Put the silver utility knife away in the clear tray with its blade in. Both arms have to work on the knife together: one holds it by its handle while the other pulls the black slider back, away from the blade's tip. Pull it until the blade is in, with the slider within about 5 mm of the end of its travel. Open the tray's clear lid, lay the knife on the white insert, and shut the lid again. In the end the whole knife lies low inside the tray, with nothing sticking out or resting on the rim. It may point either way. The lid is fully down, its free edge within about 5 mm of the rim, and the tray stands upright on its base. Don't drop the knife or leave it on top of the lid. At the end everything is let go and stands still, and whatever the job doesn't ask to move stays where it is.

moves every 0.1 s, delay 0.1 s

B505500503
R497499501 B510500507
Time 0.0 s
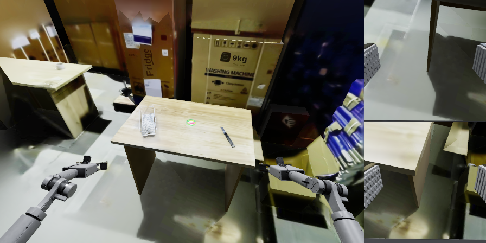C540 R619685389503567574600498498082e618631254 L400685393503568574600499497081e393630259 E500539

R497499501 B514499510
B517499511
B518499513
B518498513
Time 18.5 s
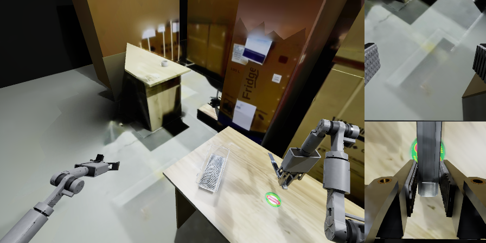C540 R614675355499600500600501495021e605625291 L420687393521569570597495475081e391632262 E500539

L603491492501528497500e510498522
L607487484502529497500e511497524
L608484476502530497500e512496525
L604481468503531497500e513495525
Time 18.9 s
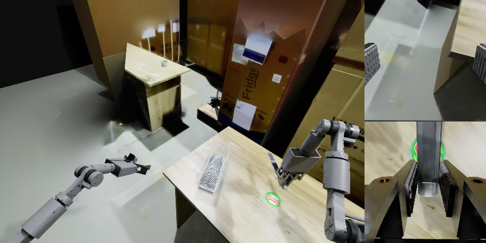C540 R614675355499600500600501495021e605625291 L466682385553566554576492435081e395630272 E500539

L598479461505531496500e513495524
L589478455505530496500e512494523
L577480453505528497500e512494522
L565481454506525496500e511494519
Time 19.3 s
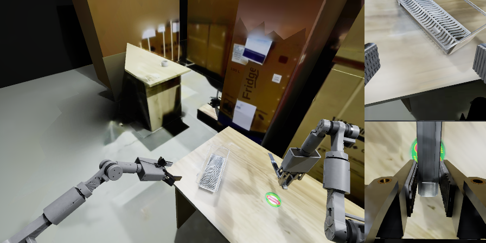C540 R614675355499600500600501495021e605625291 L505674366575559528538495408081e400628281 E500539

L552483457505521496500e509494516
L539486464504517498500e508495513
L527490473503512498500e507496510
L515494485501507498500e504498505
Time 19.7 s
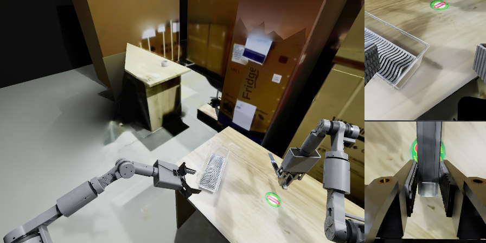C540 R614675355499600500600501495021e605625291 L523667349583554510512499401081e404626287 E500539

L505498495e502499503
hold
hold
hold
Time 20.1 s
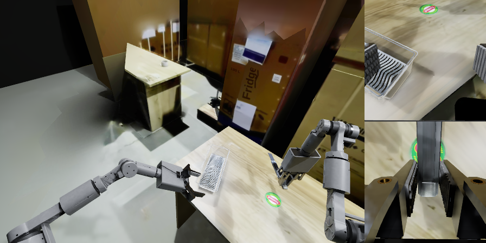C540 R614675355499600500600501495021e605625291 L524667348584554508510499400081e405626288 E500539

hold
R496500501500497500490e499500501
R483500504500488500490e497499502
R468499508501476500490e496498504
R455499509501466501490e494497505
R445499507501458501490e493496507
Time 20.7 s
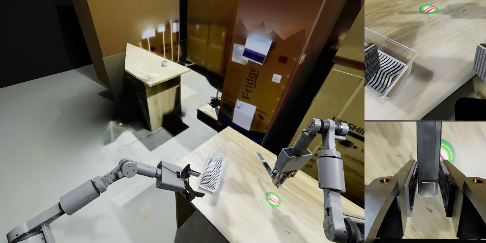C540 R602675357499600500596501529021e604624292 L524667348584554508510499400081e405626288 E500539

R438499502501453500490e492496507
R437498497501451499490e492495508
R439499492500450499490e492495508
R444501487500452499490e493495507
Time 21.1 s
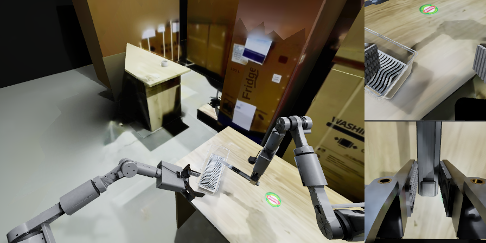C540 R576675356499600499549501587020e601622295 L524667348584554508510499400081e405626288 E500539

R452501485500458499490e494496506
R462502484500465499490e495496505
R473502487500473499490e497497504
R485501492500484499490e498498503
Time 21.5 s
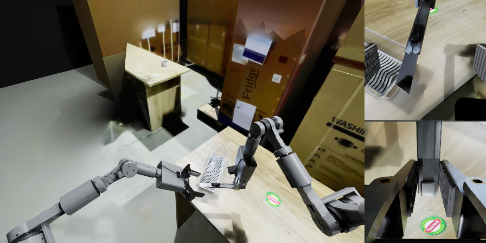C540 R558676350501600499496501600020e599621297 L524667348584554508510499400081e405626288 E500539

R495500497500495500490e499499501
hold
hold
hold
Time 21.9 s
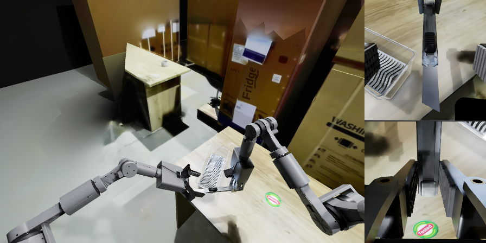C540 R557675350501600499491501600020e598620298 L524667348584554508510499400081e405626288 E500539

hold
L501501500500500500460
L502502499500500500460
L502503499500500500460
L503503499500500500460e489494513
L503502499500501500468e487492517
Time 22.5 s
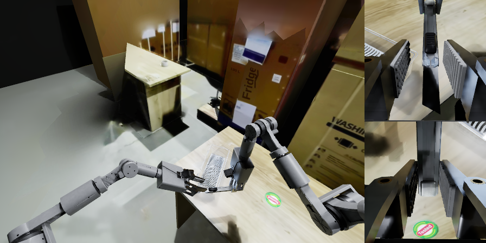C540 R557675350501600499491501600020e598620298 L526668347584553508510498401018e404625289 E500539

L500504499501501501482
L502503500
L503502499e496495510
L503503499e493494512
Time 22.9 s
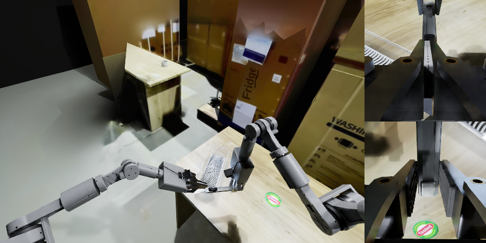C540 R557675350501600499491501600020e598620298 L527669347584554507510499400000e402623292 E500539

L502504499501502501500
L501503499
L501503500
L500504500
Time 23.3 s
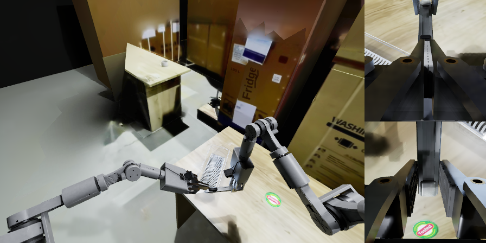C540 R557675350501600499491501600020e598620298 L527670347584554507508500400000e401622295 E500539

L500504500e494495508
L500504500e493494510
L499505500
L500504500
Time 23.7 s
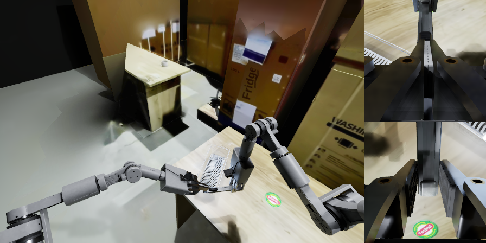C540 R557675350501600499491501600021e598620298 L528671347584554507508500400000e399620297 E500539

L500504501
L500504500e496496506
L500503500e495495507
L499504500
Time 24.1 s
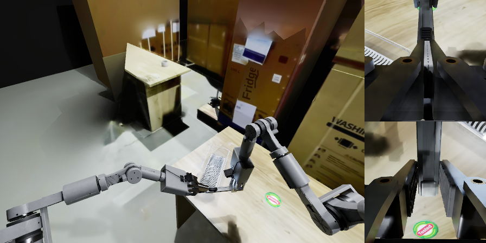C540 R557675350501600499491501600021e598620298 L528672347584554507508500400000e399620298 E500539

L500504500
L499505500
L500500500
L500500500
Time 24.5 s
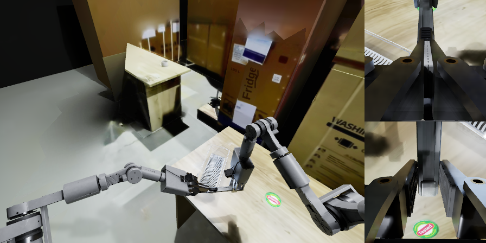C540 R557676350501600499492501600021e598620298 L528673347584554507508500400000e399619299 E500539

hold
hold
hold
L503500501
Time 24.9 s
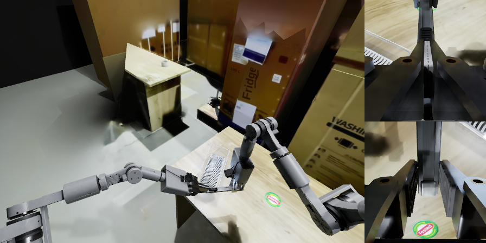C540 R557676350501600499491501600021e598620298 L528673347584553507508500400000e399619299 E500539

L507500501
L511500501
L513500501
L513499500e507494510
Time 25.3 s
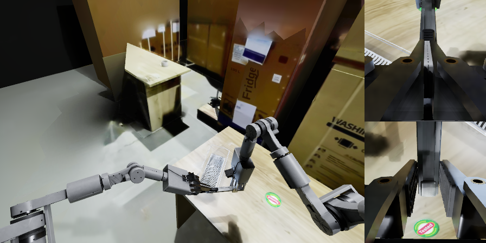C540 R558676349501600499492502600021e599620298 L531673348584554507509500400000e402619301 E500539

L513499500e507493512
L512501502
L513500502
L514499500
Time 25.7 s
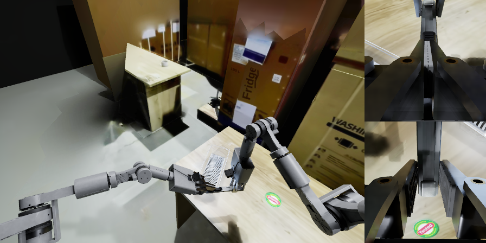C540 R558676349501600499492501600021e598620298 L537673348584554507509500400000e406616304 E500539

L514500501
L513500501e509492511
L513499501e508490513
L513501500
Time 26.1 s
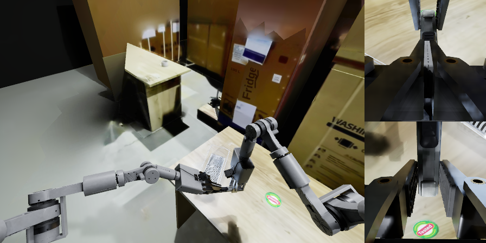C540 R557676349501600499492501600021e598620298 L543673349584554507509500400000e411615306 E500539

L513500501
L512500501
L511500501
L507499500e504492510
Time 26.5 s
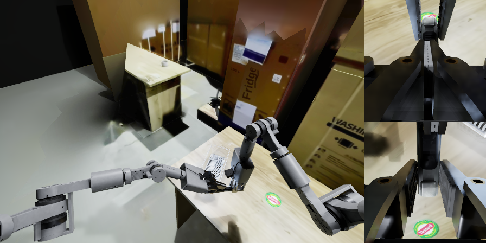C540 R558676349501600499492501600021e599620298 L548672350584554507509500400000e415612308 E500539

L504500500e501491511
L503501500
L503500500
L502500500
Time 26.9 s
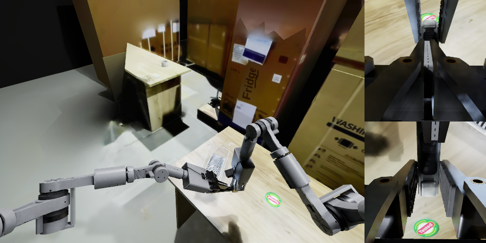C540 R559676350502600499492502600021e599620298 L549673350584554507509500400000e416610311 E500539

L498499499
L494499499e491495508
L494498499e490493509
L493499499
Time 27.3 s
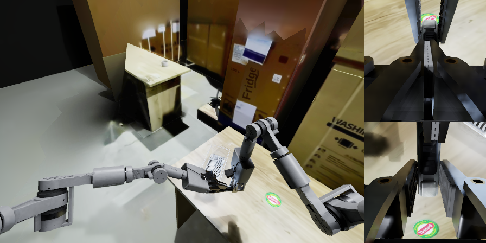C540 R557676349501600499491501600021e598620298 L547672349584554507509500400000e414609312 E500539

L494499500
L496499500
L495491499
L492483499e484494508
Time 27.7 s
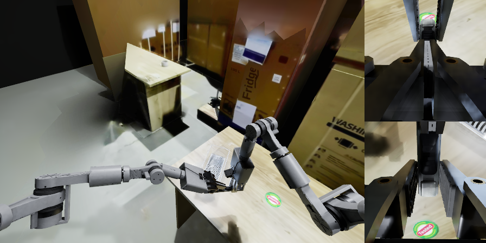C540 R557676349501600499491501600021e598620298 L546671348584554507508500400000e411608313 E500539

L494489500e489495507
L498498501
hold
hold
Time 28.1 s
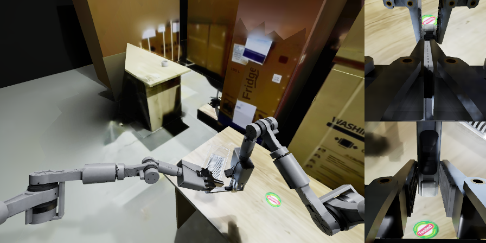C540 R557676349501600499491501600021e598620298 L544667349584554507509500400000e408608314 E500539

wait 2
R501501502500508500490 L498502500505500502540
R502502505500516500490 L497504500509500504540
R501502505500517500490 L497505499510500505540
R501502505500517500490 L497505499510500504525
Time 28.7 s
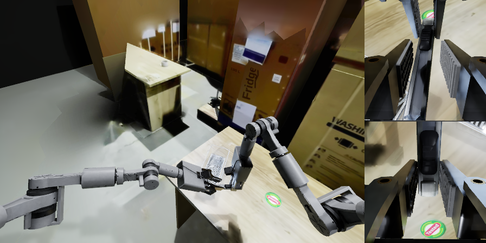C540 R558676351501600499510501599021e596621297 L542669350581558514508512401040e408611311 E500539

R501502505500518500490e498499502 L497504499510500504512
R501502504500518500490e500499503 L497505499510500505505
R502502505500517500490 L498504499511500504500
R502502506500517500490 L497505499510500504500
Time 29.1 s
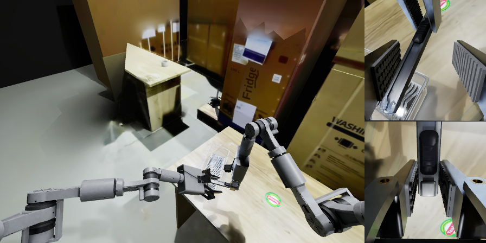C540 R559677353501600499538500592020e594621297 L541671350577560524506529405049e409616304 E500539

R502502505500517500490 L497505498509500505500e501505492
R501502504500517501490e499499502 L497504499510500505500e501504493
R502502505500518501490e502498503 L497505499511500505500
R503502505500517500490 L497506499511500504500
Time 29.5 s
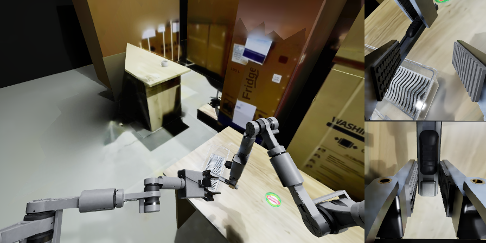C540 R559678355500600499562501579020e591621297 L540672350572561534504545411049e410619299 E500539

R502502505500517500490 L497505498510500504500
R501502505499518500490 L496506499510499505500e502503494
R501503505499518500490e500498504 L497505499510500505500e501501497
R502502505500517500490e505498505 L497505499511501505500
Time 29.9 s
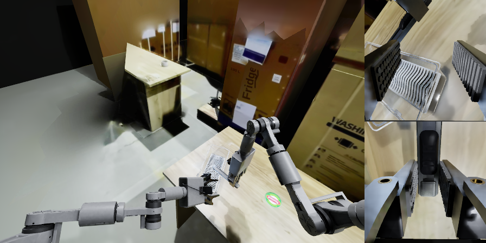C540 R559679358499600498581502558020e589620297 L539674349568559543500559419049e411622293 E500539

R503502505500517500490 L497505499510500505500
R502502505500518500490 L497506498510500505500e503502495
R502502505500517500490 L498505499510500504500e502501498
R501502505500517500490e503498504 L497505500511500505500
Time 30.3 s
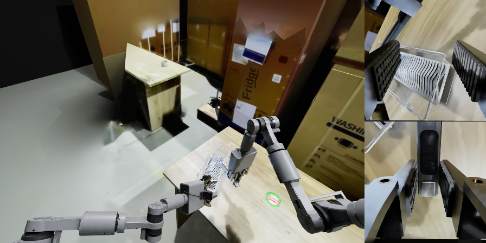C540 R561680360500600499594501534021e589620298 L537676349564556553495571430049e412623290 E500539

R501502505500518500490e505498505 L497504500511500505500
R503502506500516500490 L497505498510500505500e503500499
R501501503500509500490 L498504499505500503500e501497507
R501501502500509500490 L499503499505501502500
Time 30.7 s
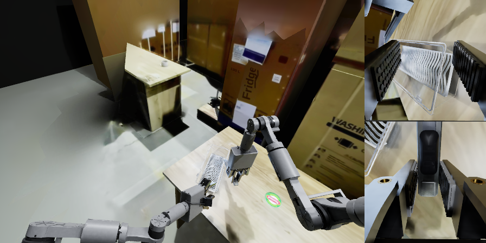C540 R562680362500600499599500512021e589619299 L536678349560553560490579440049e414624288 E500539

R501501503500512500490e506499504 L498502501508500503500
R501501503500511500490e509498506 L498503499507500503500e504498504
R503501504500510500490 L498503499506500503500e504496508
R502502504500511500490 L500502499507501504500
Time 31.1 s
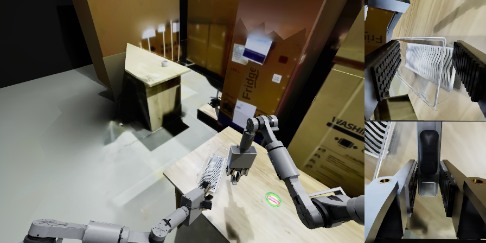C540 R562681363499600499600500495021e589619300 L535679349558548566487585449049e415624289 E500539

R501502503500512500490 L498503500507500503500
R501501503500512500490e504498504 L497504501507500503500
R500501503500512500490e507498505 L498504500507500504500e507497504
R503501504500511500490 L498503500507500503500e507496506
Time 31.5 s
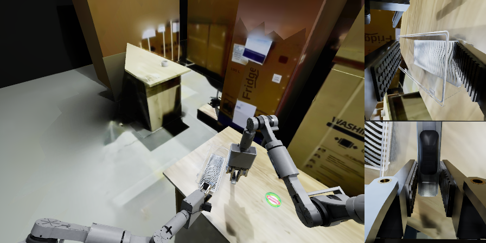C540 R562681365499600499597500475020e588618301 L533680350555544571483589458049e417623289 E500539

R502501504500511500490 L499502499507500503500
R501502504500512500490 L498503499507500504500
R501502503500511500490e504498503 L499503499507500503500
R500501501500506500490e507499503 L499502500504500502500
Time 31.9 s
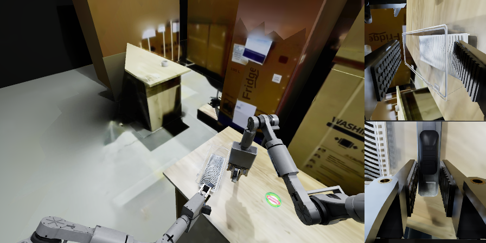C540 R563682366499600499591500458020e588618302 L533681351553538576479593469049e419623289 E500539

Le502498504
Le501498505
hold
hold
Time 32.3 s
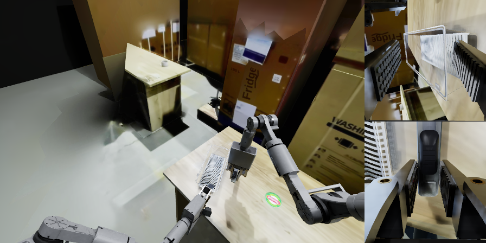C540 R563682367499600499591500457020e589617302 L533681350553538576478593469049e421623289 E500539

hold
L501506502498500497490
L502512503497500495490
L501510503498500497492
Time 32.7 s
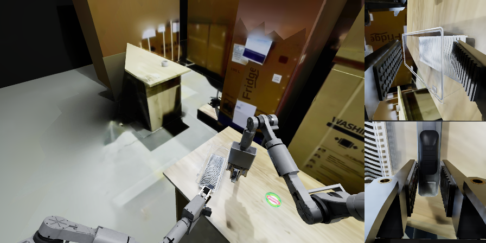C540 R563682367499600499591500457020e589617302 L533684351554538575482592467038e421622289 E500539

L501509503498501496500
L502512504497500495500
L501510504498500497500e505496507
L503503506e506494510
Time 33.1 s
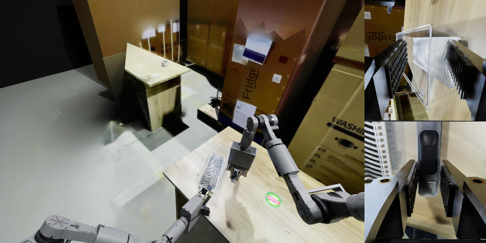C540 R563682367499600499591500458020e589617302 L533688353556537574487592463037e422622290 E500539

L505500510
L505500512
L506499512
L505499509
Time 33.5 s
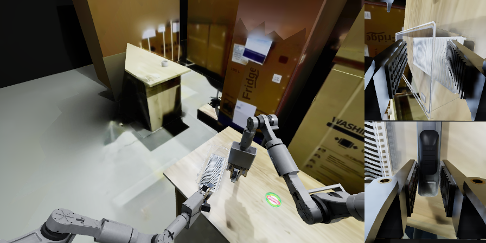C539 R563682367499600499591500458020e589617302 L536688357557537573487592463037e425620293 E500539

L503499507
L502500503500500500467
L501500501500500500467e502497505
L500500500500500500479e501497505
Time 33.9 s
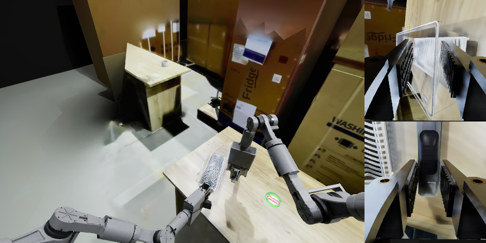C539 R563682367499600499591500458021e589617302 L536688359557537573487592463006e426619294 E500539

hold
hold
hold
hold
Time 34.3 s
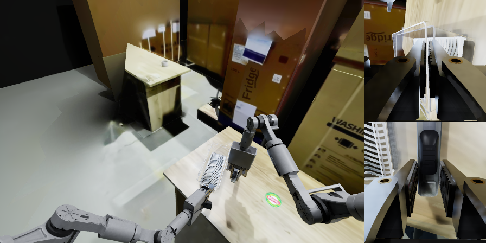C539 R563682367499600499591500458021e589617302 L537688358557537573487592463002e426618295 E500539

L498494500497500493500
L496488499494500486500
L492487500493500485500
L491488501493500485500
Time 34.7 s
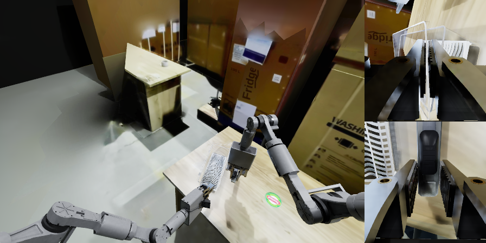C539 R563682367499600499591500458021e589617302 L536684357563532570503590456002e421618297 E500539

L490489501493500485500
L490490501493500485500
L489490502494500485500
L488490502494500485500
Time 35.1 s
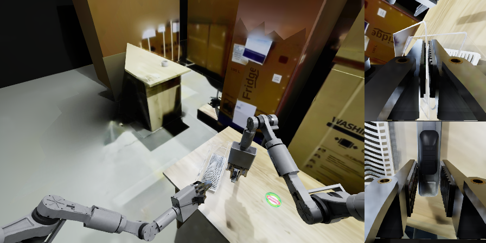C539 R563682367499600499591500458021e589617302 L532678358570523567525581446002e414617301 E500539

L493496501496500492500
L498500500
hold
hold
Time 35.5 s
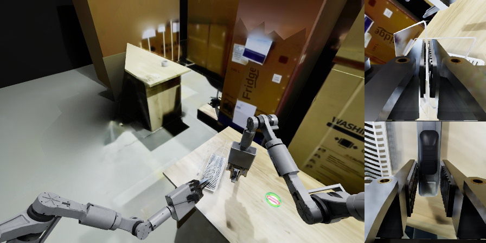C539 R563682367499600499591500458021e589617302 L530677359572521567530577444002e411617302 E500539

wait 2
L500500501500500500505
R499500501 L501500501500500501505
R497500502 L501499503500500501507
R494501503e505496506 L502498506500499501507
